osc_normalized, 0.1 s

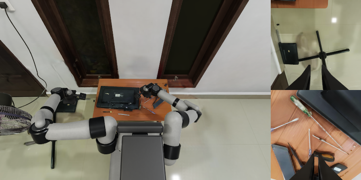R 453 -64 104, 7 5 -100, 81 57 9, 6. L 322 463 223, 1 0 -100, -100 -1 -1, 17. Camera -192 20 1191, 54 0 -84, 1 -100 1

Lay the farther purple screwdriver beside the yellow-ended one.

[0.015, -0.027, -0.023, -0.022, -0.012, 0.005, 0.56, 0.000, 0.000, 0.000, 0.000, 0.000, 0.000, 0.61]
